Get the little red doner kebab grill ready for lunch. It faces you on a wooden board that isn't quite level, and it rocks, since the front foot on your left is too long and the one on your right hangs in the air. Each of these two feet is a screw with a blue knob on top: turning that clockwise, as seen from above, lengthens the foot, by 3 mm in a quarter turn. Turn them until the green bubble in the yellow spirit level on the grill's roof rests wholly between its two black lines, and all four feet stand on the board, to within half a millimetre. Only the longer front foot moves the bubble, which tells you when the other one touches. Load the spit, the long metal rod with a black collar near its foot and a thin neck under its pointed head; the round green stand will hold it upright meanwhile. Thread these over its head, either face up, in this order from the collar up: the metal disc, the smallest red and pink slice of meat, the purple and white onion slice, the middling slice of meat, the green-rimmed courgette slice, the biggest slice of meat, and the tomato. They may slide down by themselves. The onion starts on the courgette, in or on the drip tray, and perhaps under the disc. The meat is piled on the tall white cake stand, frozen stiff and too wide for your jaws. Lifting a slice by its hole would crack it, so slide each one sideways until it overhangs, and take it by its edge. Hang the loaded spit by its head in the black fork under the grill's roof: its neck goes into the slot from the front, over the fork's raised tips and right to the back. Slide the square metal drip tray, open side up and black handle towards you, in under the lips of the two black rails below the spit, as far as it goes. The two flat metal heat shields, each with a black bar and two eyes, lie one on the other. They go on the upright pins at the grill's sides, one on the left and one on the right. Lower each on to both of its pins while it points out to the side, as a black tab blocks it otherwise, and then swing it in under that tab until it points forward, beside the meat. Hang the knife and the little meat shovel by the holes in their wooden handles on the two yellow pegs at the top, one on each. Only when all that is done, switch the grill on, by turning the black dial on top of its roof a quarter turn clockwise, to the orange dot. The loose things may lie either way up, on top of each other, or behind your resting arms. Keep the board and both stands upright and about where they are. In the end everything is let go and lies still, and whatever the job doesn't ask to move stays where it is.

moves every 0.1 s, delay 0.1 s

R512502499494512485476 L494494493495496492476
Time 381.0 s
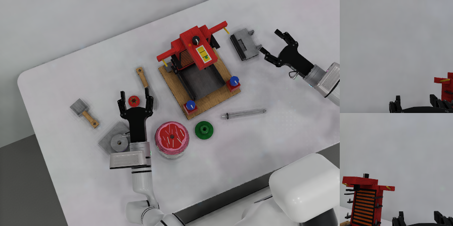C577 R570817377424493564564494576064e629778297 L473817338491491599598483508064e495776241

R501504493492511488476 L494494493495496492476
R502497485488524479484e510513367 L487481490493493486484e457444553
R501488480484532472500e542494388 L498474493490488477500e467435555
R501475484487529481500e539489418 L506477497491489480500e481447542
R498465473486535480500e564480485 L524474500488486473500e489440542
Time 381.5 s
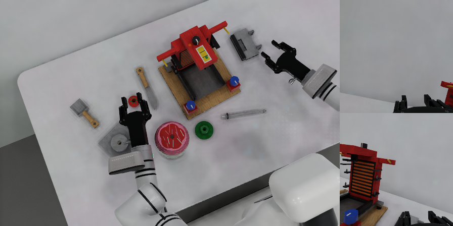C577 R572830376437528572571482568041e634782274 L472814333478509597589461524040e483756259

R500469460480537476500e537489523 L528479501487481467500
R505485444470539470500e490502544 L530483502488479464500
R504510412457530472500e475505546 L528493500489478464500
R503531383446520474500e466505545 L525500499490477464500
R499542366454494486500e527490517 L524505499492474465500
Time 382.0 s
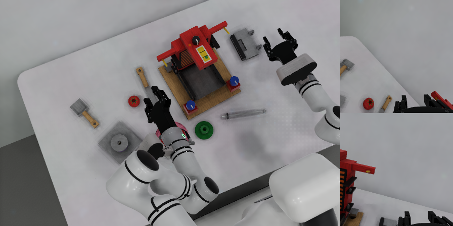C577 R574818378476546586589475539041e645778273 L487809333462549579533428561040e481736271

R495544360468471500500e582462492 L523506499494471468500
R503529407490462515500 L525508498494470468500
R518517457504466522500 L527510497494470467500
R510509476503477516500e538464494 L526513498492470469500
R509505482501486509500e520479497 L526517498490469469500
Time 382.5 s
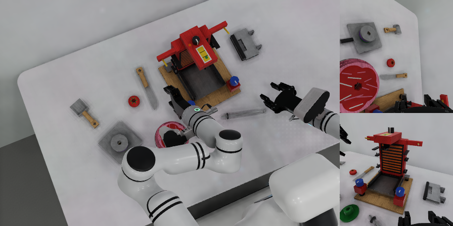C577 R569829340438556555565498576041e666766273 L498812333463576553462435567040e482733273

R508504493500495501500 L527524499489468470500
L526531499487468471500
L527539499483468473500
L527542499481468474500
L520526498489481485500
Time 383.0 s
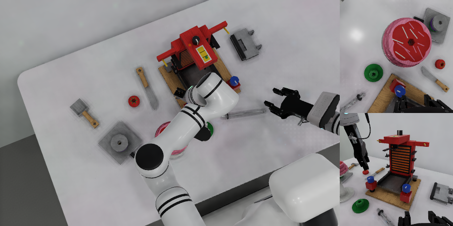C577 R572830337431553550558500581041e670762272 L511828333492599512406488532040e490738276

L510510498497494495500
L505501500
hold
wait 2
L500507500
L500513500500499500500
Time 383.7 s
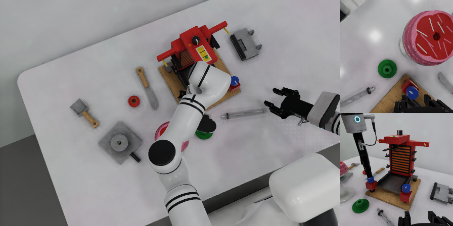C577 R571830337431553549558500581041e670762272 L514831332495599510404493528040e496740277

L499515499
L499510499
L499508500
L498508500
L498509500
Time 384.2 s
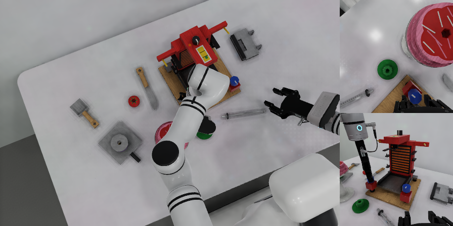C577 R571830337431553549558500581041e670762272 L514837333496599509404493527040e498742277

L498509500
L499506500
L499503500499500500480
L499501500500500500480
L501500501500499500487
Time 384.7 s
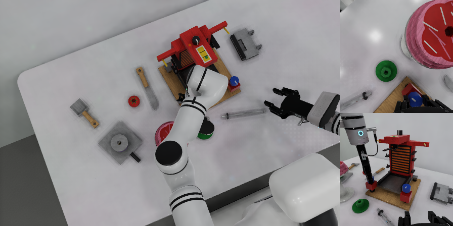C577 R571830337431553549558500581041e670762272 L513839332495600509404493527030e499743277

L501500501500500500493
L501500501500500500493
L501500501500500500493
L501500500501481498490
L501500500502461496490
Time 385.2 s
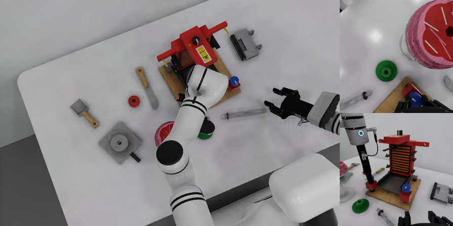C577 R571830337431553549558500581041e670762272 L513839332495600508402493520027e500743277

L501500500503455496490
L501500500503455496504
L501500500502455495500
L501500500502455495500
L501500500502455496500
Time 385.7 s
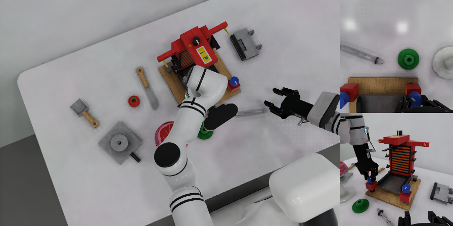C577 R571830337431553549558500581041e670762272 L513839332495599509425503434026e499745277

L501501500502455496500
L501501500502455496500e498499500
L501501500502455495490e497498500
L501500500503455495490
L501500500503455495490
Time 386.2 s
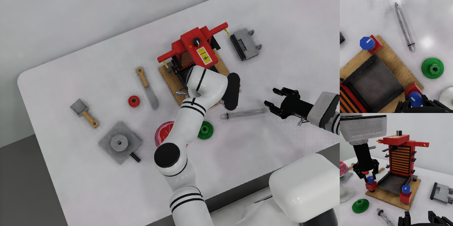C577 R571830337431553549558500581041e670762272 L513839332495599509502509400027e499745276

L501501500502456496490
L501501500502456496490
L501501500502456496490
L501501500502456495490
L501501500502455495490
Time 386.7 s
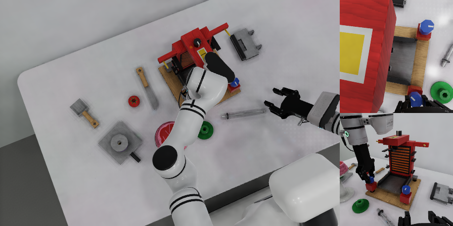C577 R571830337431553549558500581041e670762272 L513839332495599509577509436027e499747275

L501501500502455496490
L501501500502455496490
L501501500503456496504
L501501500502475498500
L501501500500495499500e498497501
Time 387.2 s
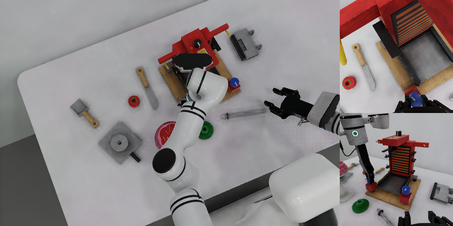C577 R571830337431553549558500581041e670762272 L513839332495599509600505502026e499749275

L501501500500500500514e498496502
L501500500500499500507
hold
L498500498
L498501499
